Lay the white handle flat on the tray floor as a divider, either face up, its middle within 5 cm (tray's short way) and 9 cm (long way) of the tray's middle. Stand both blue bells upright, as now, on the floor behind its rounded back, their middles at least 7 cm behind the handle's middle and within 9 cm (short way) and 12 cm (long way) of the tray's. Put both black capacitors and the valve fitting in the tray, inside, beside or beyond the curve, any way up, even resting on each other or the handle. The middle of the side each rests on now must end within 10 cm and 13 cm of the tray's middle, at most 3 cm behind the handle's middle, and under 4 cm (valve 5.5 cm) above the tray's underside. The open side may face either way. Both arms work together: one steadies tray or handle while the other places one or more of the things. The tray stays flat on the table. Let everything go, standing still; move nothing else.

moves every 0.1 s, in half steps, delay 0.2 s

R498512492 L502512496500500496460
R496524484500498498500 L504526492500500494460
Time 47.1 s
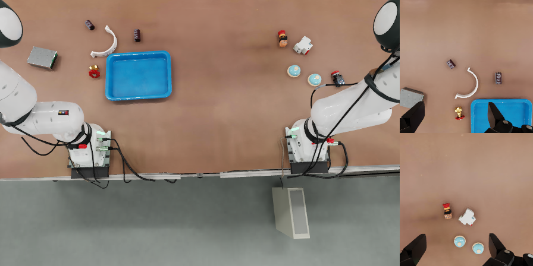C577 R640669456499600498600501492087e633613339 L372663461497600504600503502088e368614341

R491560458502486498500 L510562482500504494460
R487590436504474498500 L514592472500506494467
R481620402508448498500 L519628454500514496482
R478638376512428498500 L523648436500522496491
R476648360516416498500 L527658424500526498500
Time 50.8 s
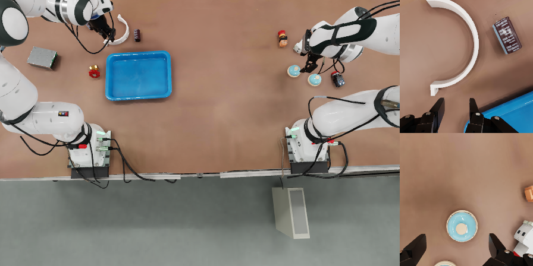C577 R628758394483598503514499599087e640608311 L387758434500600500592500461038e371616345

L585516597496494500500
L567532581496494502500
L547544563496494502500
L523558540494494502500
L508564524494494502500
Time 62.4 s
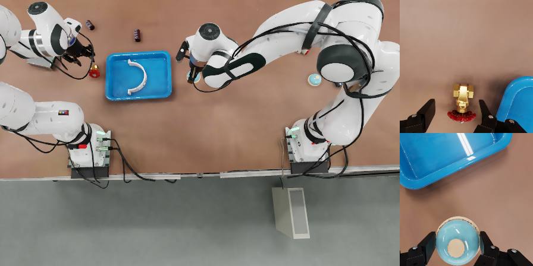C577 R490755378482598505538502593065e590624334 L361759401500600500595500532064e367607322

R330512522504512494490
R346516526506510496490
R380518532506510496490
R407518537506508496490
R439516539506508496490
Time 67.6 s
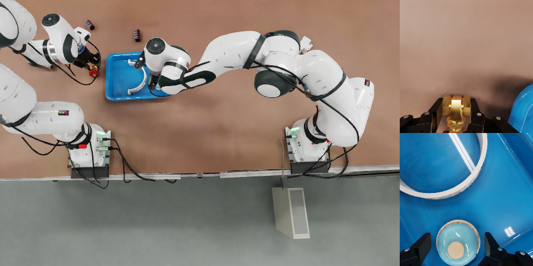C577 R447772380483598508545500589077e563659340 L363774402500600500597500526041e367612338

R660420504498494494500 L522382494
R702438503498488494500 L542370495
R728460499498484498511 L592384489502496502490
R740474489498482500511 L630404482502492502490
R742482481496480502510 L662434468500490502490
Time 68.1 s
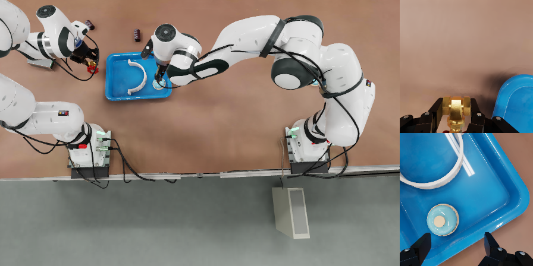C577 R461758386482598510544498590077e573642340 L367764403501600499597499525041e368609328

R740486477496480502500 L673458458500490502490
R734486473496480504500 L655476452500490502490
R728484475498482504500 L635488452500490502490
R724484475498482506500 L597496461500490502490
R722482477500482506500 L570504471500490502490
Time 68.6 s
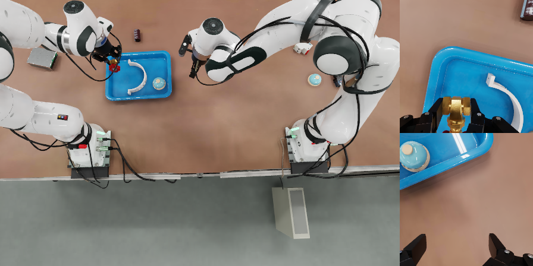C577 R500757389480598509534498594087e595623339 L399756398501600500596499527041e373607319

R722482477500482506500 L542512485500492502490
R720482479502482504500 L526520492500492502490
R718482479504484504500 L512520498500494502490
R714482479506484504500 L506518502500494502490
R710484475506484504500 L502510506
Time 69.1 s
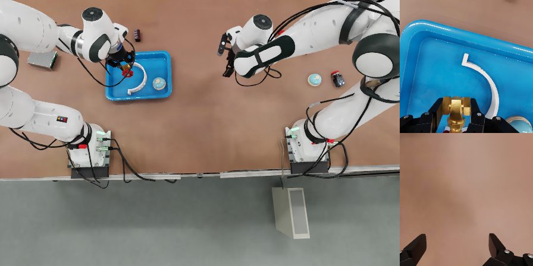C577 R538757389475597505524502597087e613613330 L412758393501600499596499529041e376607319

R708484473504482506500 L500502508502496504490
R704482467500482506500 L498496510502496504490
R697480465498482510500 L498492510504496504490
R691480463498484512500 L498492512
R687480463500482512500 L498492510
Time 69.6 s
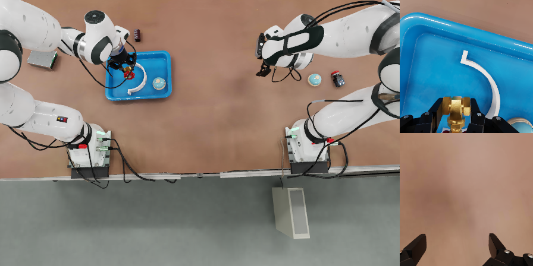C577 R577757390475597505514499599087e625609316 L412761392501600498595499530041e377608323

R685482461500480512500 L498492510
R683484459500480512500 L498492508
R679486459500482512500 L498494506
R675488460502482512500 L498494504
R653492462502484510500 L496496500
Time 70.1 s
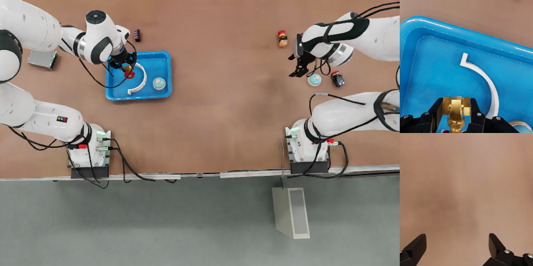C577 R616756388471596501505500600087e635608306 L413761393500600500595500531041e377608323

R632494468502488510500 L496496500
R600496477500490508500 L496498498
R576502483500490506500 L496498498
R552510487498492504500 L496498498
R536514487496492504500 L498498498
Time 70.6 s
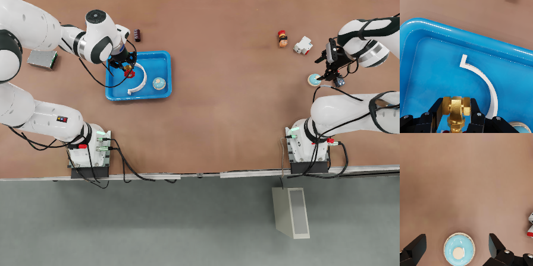C577 R645756383468595502500498600087e639608303 L413760393500600500595500531041e377608323

R520516488496492504500 L498498498
R512514490496492504500 L498498498
R504510492496492504500
R500504492498494506500
R498502494500494506500
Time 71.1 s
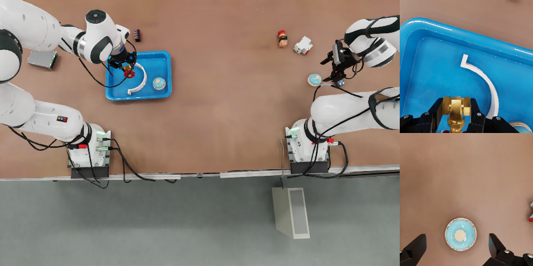C577 R652758382468595501499499600087e640608307 L412761393500600500595500532041e377608323

R496500494500494506500
R494498494500494506500
R492498494500496506500
R494498498
R496498500
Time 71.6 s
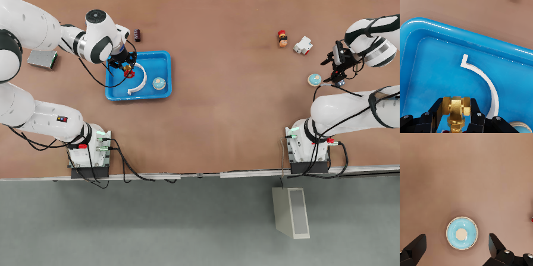C577 R652759381467595499497500600087e640608308 L412761393500600500595500532041e377608323

hold
hold
R496500502
hold
hold
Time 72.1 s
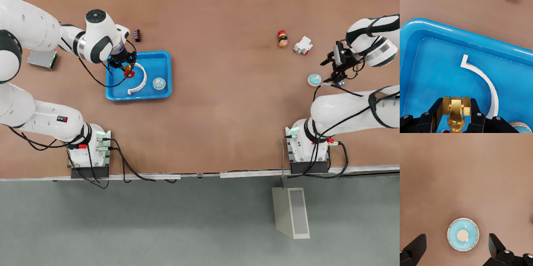C577 R652758381466594499496500600087e640608308 L412760393500600500595500532041e377608322

hold
hold
R498510504 L498512498
R496522510 L498524498
R496552510 L498544498
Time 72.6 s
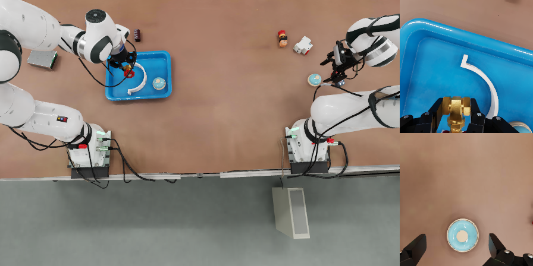C577 R652758381465594499497499600087e641608309 L412760393500600500595500531041e377608322

R500578510 L502562496
R504588506498498494500 L506572498
R510588502494498492500 L510576498
R514570502494498490500 L510568500496498494490
R514552504496498492500 L508560502498498494490
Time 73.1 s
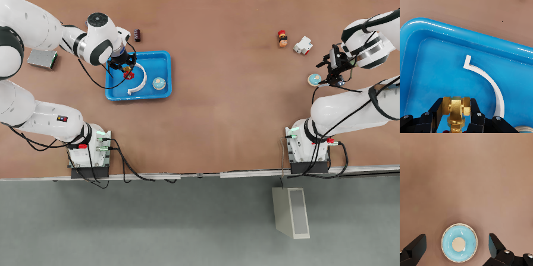C577 R650767382462593502498497600087e641609320 L411764393498600501595502530041e377609325

R510534506498498492500 L508548506
R506522508500498494500 L508538510
R504512508502498494500 L508532508
R502506506502498494500 L510528508
R500504504502498494500 L510526508
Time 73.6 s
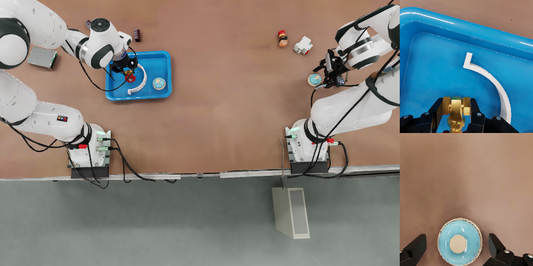C577 R651775382463593499497500600087e640612334 L411770392498600500595501530041e378611332

R500502504502498494500 L510526508
R500502504502498494500 L510526508
R500502504500500494500 L510526506
R498502502500500494477 L508522502496498498514
R496502498500500496477 L508514500498500500510
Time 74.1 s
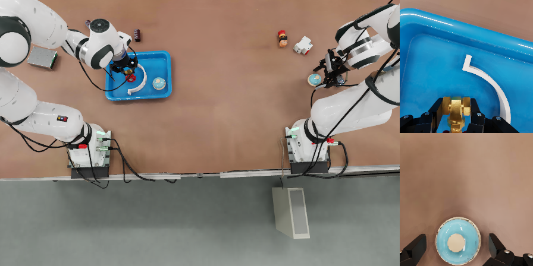C577 R652775382464593499497500600087e640612335 L411771393500600501595500531041e378611334

R496502496498502498478 L506492500498500500510
R498502494498502500494 L502470500500500500506
R500500500500500500500 L500500500
L500500500
hold
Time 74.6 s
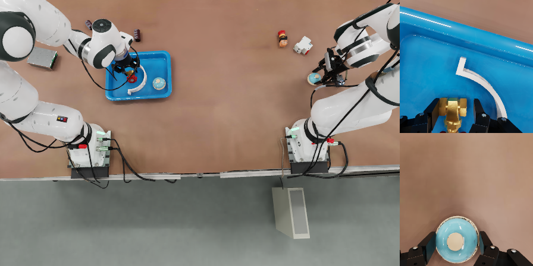C577 R652775384465594500496498600064e640612335 L413773394501600500595499531051e379613338

hold
L498500496
L496498496
L496498496
L496498496
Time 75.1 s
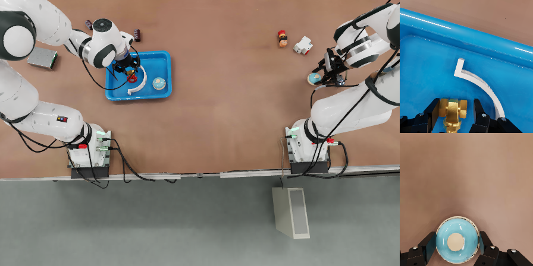C577 R652775384466594500496498600064e640612334 L413773395501600500595499531051e379613338

R500484500 L496484496
R500470500498500500500 L496470496
R500438500 L498440502
R498406500 L498410508500502502500
R468390502 L497392540502508500500
R440386499504504506500 L497386568504514500500
R394404494504506506500 L498406610502518500500
R356424492502506502500 L504430640500522498500
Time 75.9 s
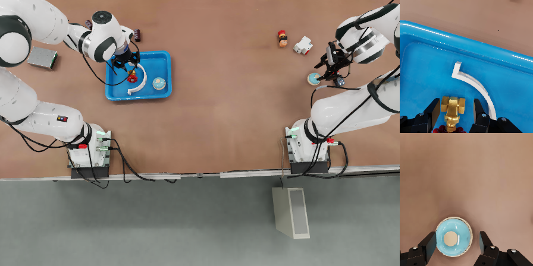C577 R650766387467594498495500600064e640610325 L414765399499600499595501530051e378611334

R330448492498508500500 L510462662498524498506
R316466493498510498500 L511490676496526498506
R314482501500514500500 L512514666494524498506
R318492505500516500500 L516528656494524498500
R322498505500518498500 L514532626494520498500
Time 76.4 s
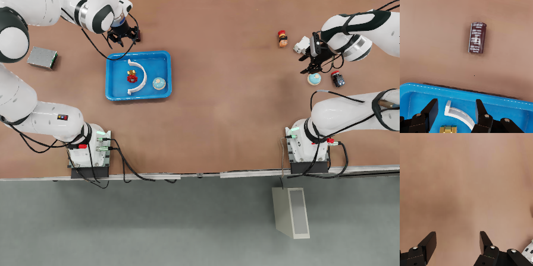C577 R622755390465594501500499600064e638608307 L414752425499600503598501519057e377613337

R324500509498518498500 L515526602494516498500
R326504512498518498500 L511518574496512498500
R324508519496516498500 L509510554498510500500
R322510525496516498500 L506506534498508500500
R318514529496518498500 L504504522498508500500
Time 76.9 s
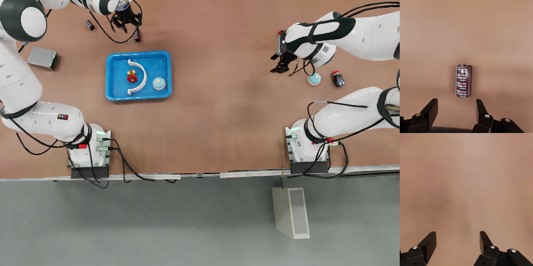C577 R586752390465593506510498599064e633608310 L416758445499600501599501512057e378622355

R316516529496518498500 L504498512498506498500
R314516529496518498500 L504496508498506498500
R314516529496518500500 L502492504498506498500
R314514531496518498500 L502492504498506498500
R316514533498516498500 L502492502498506498500
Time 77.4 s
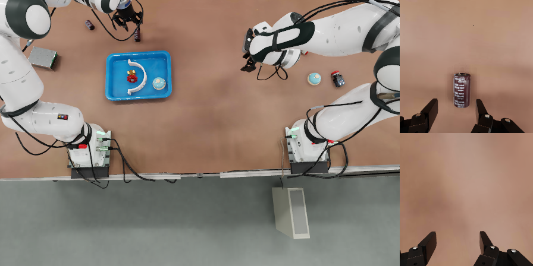C577 R551752393466594509520498598064e619610321 L416760449499600501599501511057e378625358

R314514533498516498500 L502492502498506498500
R316514533500516498500 L502494502
R317514537500516498500 L504494500
R317514541500516496500 L504498498
R317514541500516496500 L504498498
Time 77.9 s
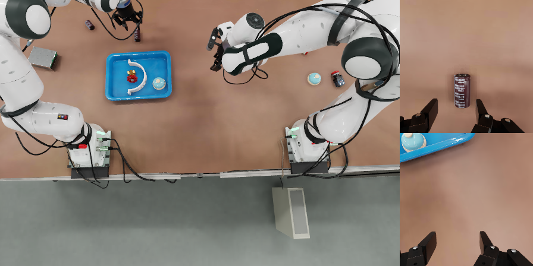C577 R515752394466594510530500596064e604617332 L416759449499600500600501508057e378625358

R319514541500516494500 L506500496
R319514543502516492500 L504500496
R323518545502514492500 L504500498
R323520547502514492500
R343526550504512492500
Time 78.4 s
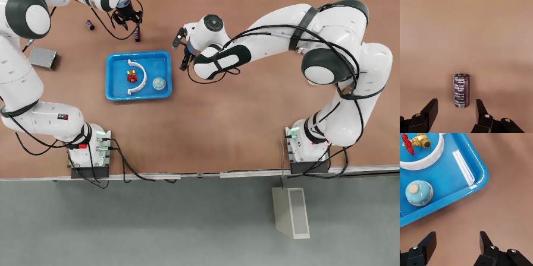C577 R479753394466593512539502592064e584629336 L416759449500600500600500508057e378625358

R361532552506510492500
R395536553506506490500
R421536551508506490500
R453534551508504490500
R475530550508504490500
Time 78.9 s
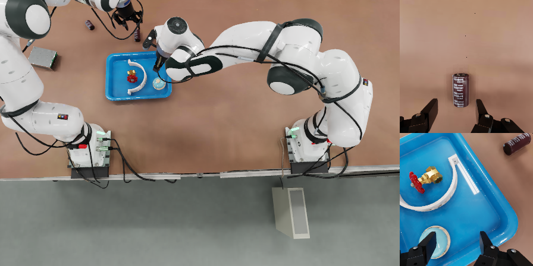C577 R450756394466593512543504590064e568646337 L417759449500600500600500508057e378625358

R493522546508504490500
R505516544508504490500
R513508542508504490500
R519504540508504490500
R521500540506506490500
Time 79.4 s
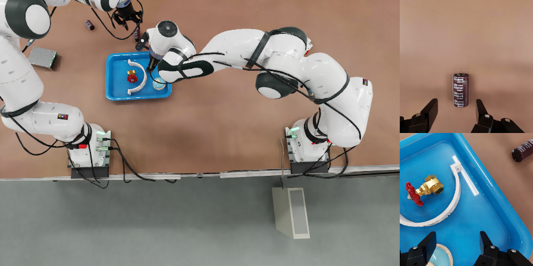C577 R443761396466593512543504590064e563656338 L417759449500600500600500508057e378625358

R521500538506506490500
R521500538506504490500
R521502538506504490500
R518502534506504492500
R512502524504502496500
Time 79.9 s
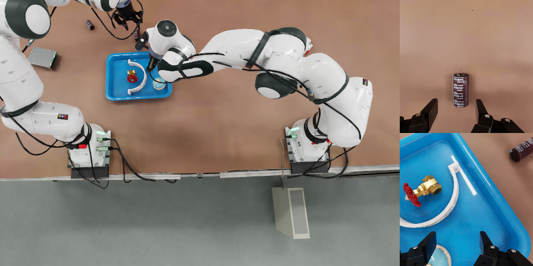C577 R443761397467594513544503590064e563656338 L417759449500600500600500508057e378625358

R506504512
R502504504
hold
hold
R498498498
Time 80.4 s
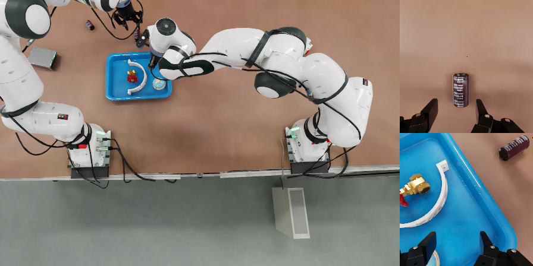C577 R445762401470594516545499589064e563657339 L417759449500600500600500508057e378625358

R498498498
hold
hold
hold
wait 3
R510488498500500500523
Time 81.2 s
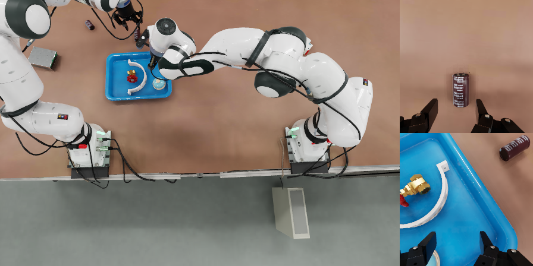C577 R445762401470594515545500589064e563657339 L417759449500600500600500508057e378625358

R518476498500500500523
R562466497500498498522
R604458493500496498509
R660462486500494498500 L502512502
R700466477498490496500 L502524504
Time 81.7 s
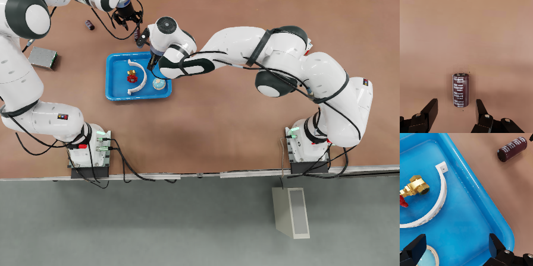C577 R447760402470594516545500589087e565654340 L417759449500600500600500508057e378625358

R726474467498486494500 L502548504
R737478459496482494500 L502568506
R737482457496482496500 L504572510
R735484455496482496500 L500566514
R731486457496484498500 L498550516506500504500
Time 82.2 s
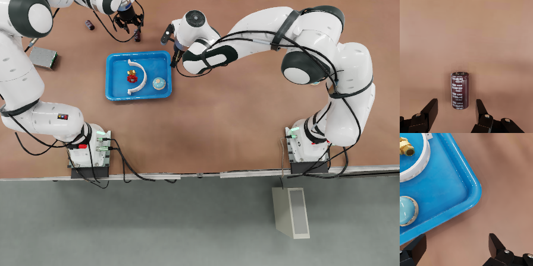C577 R477757403472595514540499592087e580635340 L417764448501600498600499508057e378627361

R727486457498484498500 L496536520506500504500
R725486459498484498500 L496522522508502504500
R723486461500486498500 L496512522508500506500
R721484461500486498500 L494508520508500506500
R719484463500488500500 L494504520506500506500
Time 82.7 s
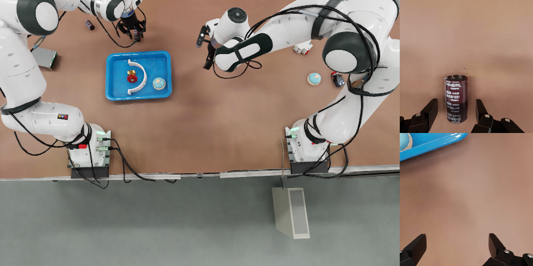C577 R515757399475596508528500596087e600620338 L418773447502600497600498508057e379632365

R717484461502488498500 L496504518506500506500
R717484461502486498500 L496504518506500504500
R715486457500486498500 L496504518506500504500
R713484453500486498500 L496504514506500504500
R711484453498488500500 L498504510504500504460
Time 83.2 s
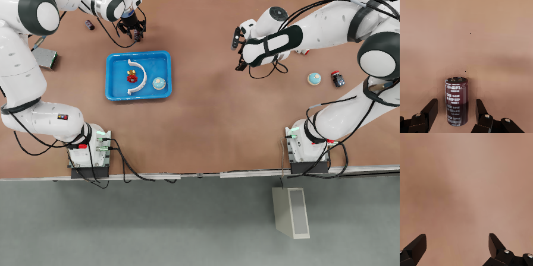C577 R553757397477597505518499598087e616612328 L417774448501600498600499508057e379632365

R705484451498488500500 L500502504502500502460
R701484451500488500500 L500500502502500500460
R699484451500486500500 L500500502500500500460
R697486449502484500500 L498484500500500500468
R695488447502484500500 L498470500500500500468
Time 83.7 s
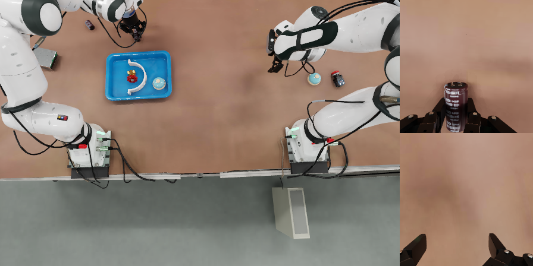C577 R592756393481598502509500600087e630608316 L417774449500600500600500508032e380633366

R689490447502486502500 L498436496500500500468
R681492447502486502500 L496404492
R659496452502488502500 L487388462
R639500456502492504500 L479380434
R603504461502494504500 L462398377
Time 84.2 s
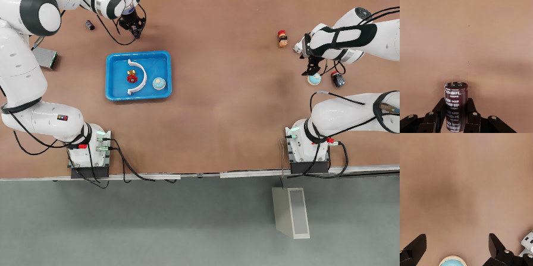C577 R631756388484599500500500600087e637608304 L417769452499600502600501508032e380630363

R576506469502494506500 L446418329494502498490
R546508477502496506500 L431446293494504498490
R530510482500496504500 L421462277496506496490
R518512486 L423478287498506496490
R510516488 L425488301
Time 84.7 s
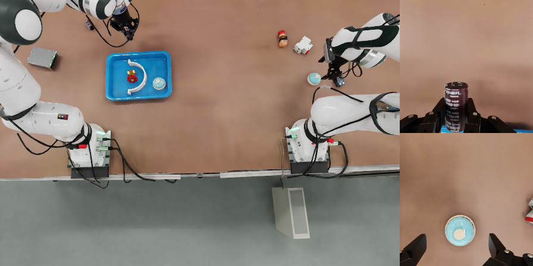C577 R650756384484599500498499600087e639609302 L412756436498600500600502508032e377618348

R506514490 L438498337
R504512492 L450504369
R502510494 L463510405
R502508494 L473514432
R502508494 L481512452
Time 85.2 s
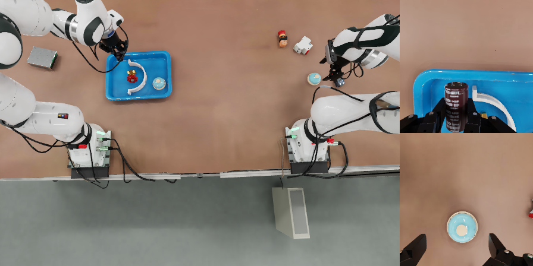C577 R652757383484599499497500600087e640609302 L402758408499600499600501507032e375609329

R500506496 L485508464
R498506498 L488500474
R494504500 L488498478
R492502502 L490496478
R492502502 L490496478
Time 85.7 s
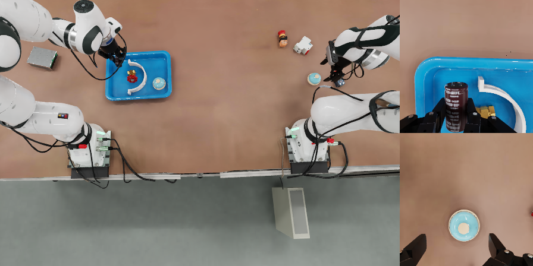C577 R653758382483599499496500600087e640609303 L400760403499600500600501507032e374609327

R492502502 L490496478
R494502500 L490496478
R496500500 L490494480
R496500500 L492492486
L494488492
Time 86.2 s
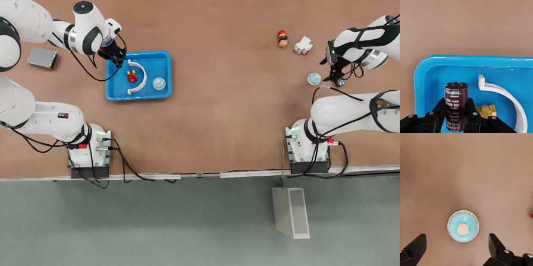C577 R653758382484599499495500600087e640609304 L400761402500600499600500506032e374609327

L498490496
L500492500
hold
hold
L502504500
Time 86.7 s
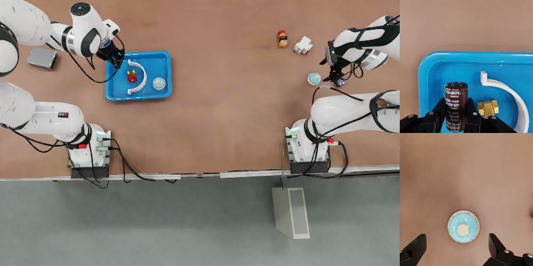C577 R653759382483599499496500600087e640609304 L398760401500600501600500506032e374608324

L502504500
L502504500
L502504500
L502504500
L502504500
L502504500
L502504500
L502504502
L502504502
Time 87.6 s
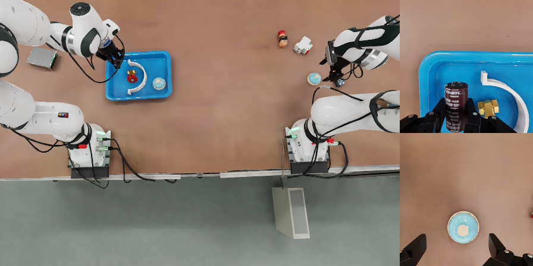C577 R652759382483599499496500600087e640609304 L398759401500600501600500506032e374608324

L502504502
R496508504 L504514504
R494518510 L504526504
R496548508 L504546504
R500578504 L504562508
R508590498 L504566512
R516592492494496496500 L502564512
R522576494492496494500 L500550514
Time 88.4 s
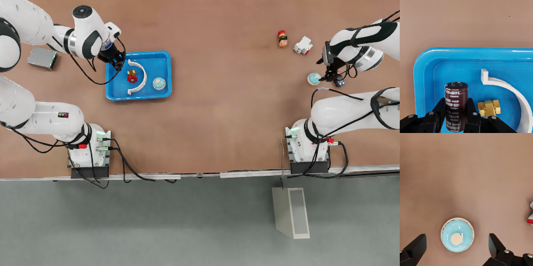C577 R649763384481598503498496600087e641609310 L399764399500600499600500505032e374609328

R524556500494496494500 L500538518
R522538508494496496500 L500526518
R518524510496496496500 L502518518
R514514510 L502512516
R510508508 L502508514
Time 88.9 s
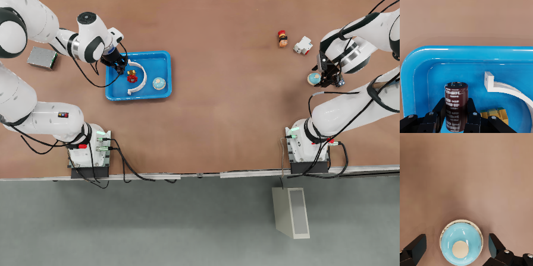C577 R650774382482598501498499600087e638610328 L399772399500600498600500505032e374612337

R508506508 L504506512
R506506506 L504506512
R506506506 L504506510
R506506504 L502506506
R506506504500498500477 L500504504500500500514
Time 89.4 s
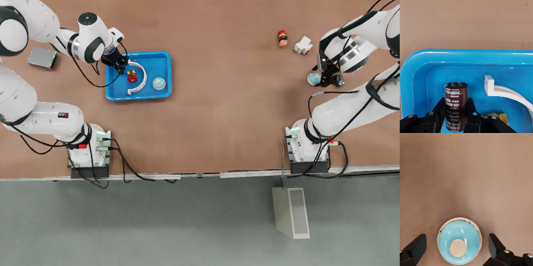C577 R651775383482598500498499600087e637611331 L399773400500600499600500505032e374613338

R504506502500498500477 L500502502500500500511
R502504500500498500478 L500486502500500500511
R500502500500500500495 L498472500500500500508
R498496496498500500460e504498488 L494446502
R498494496498500500460 L490418504
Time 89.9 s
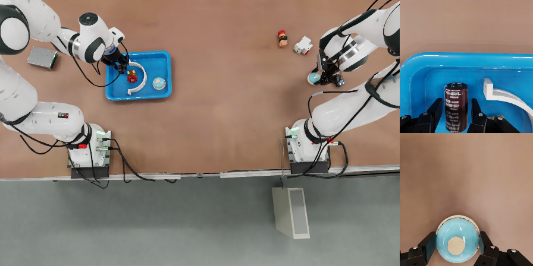C577 R652776384483599500497499600064e637611333 L399773401500600500600500506044e374613339

R498480496498500500460 L468402526498494500500
R498466492498500500460 L447392547500488502500
R498432492500502502460 L419406579500476502500
R494402486500502504460 L403426603498468500500
R462386487504506506460 L392452618496462498513
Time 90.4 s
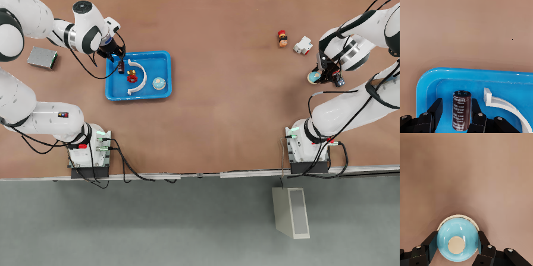C577 R652774385485599499495501600059e637611330 L396763409499600501599501511044e373611334

R432380491508506508460 L392472628496460496513
R376396494508508504490 L400494635494458496512
R336416492506510502490 L406508639492458496500
R308444491504512498490 L410516643492458496500
R292466491502516498490 L410516645494458496500
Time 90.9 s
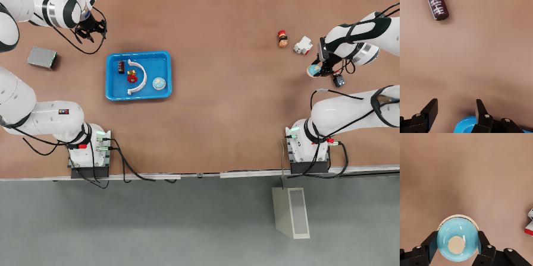C577 R642759388482598499497501600058e640608310 L374753433498600503594500535057e368613339

R286480495502518500490 L418514633494464496500
R290488503502520500490e480496530 L428512619494468496500
R294494509502522500490 L449508595494478496500
R296498517500522500490 L465506576496484494500
R294504525498522498490 L481504554496490494500
